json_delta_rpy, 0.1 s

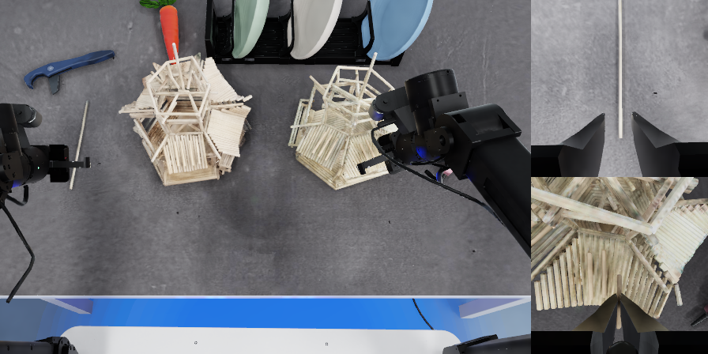R 345 -208 137, 35 14 -93, 39 -92 0, 3. L 349 364 85, 49 -1 -87, -1 -100 0, 21. Camera -3 10 848, 39 -2 -92, 0 -100 2

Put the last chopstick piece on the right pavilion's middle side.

{"right": {"position": {"x": -0.2, "y": -0.1, "z": -0.6}, "grip": 0.00}, "left": {"grip": 0.24}}
